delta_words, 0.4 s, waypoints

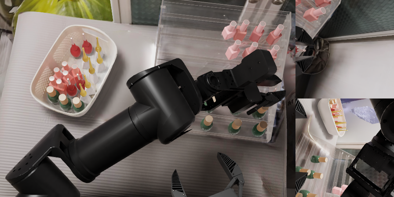R 98 879 178, -36 23 90, 93 0 37, 94. L 284 867 331, 80 55 23, 28 0 -96, 21. Camera 1026, 0 94 33, 100 0 0

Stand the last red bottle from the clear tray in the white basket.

R right 0 L right 3 down 6 away 1 tipaway 0 close 21
